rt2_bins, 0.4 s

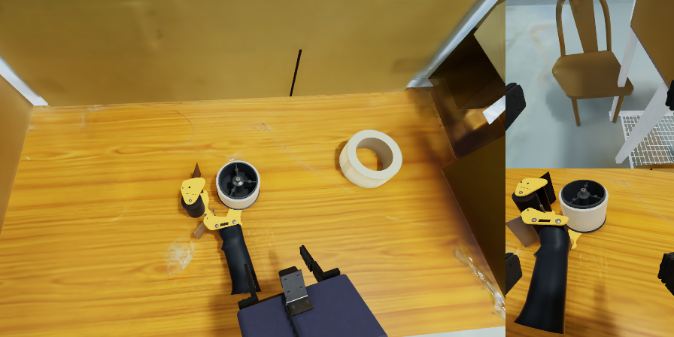R 417 -247 122, 79 18 -58, 22 -98 0, 82. L 373 420 132, 92 -1 -38, -1 -100 1, 82. Camera 377 -190 575, 40 -7 -92, -8 -100 4

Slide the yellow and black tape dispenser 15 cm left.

0 125 158 120 128 134 128 1 128 128 128 128 128 128 0
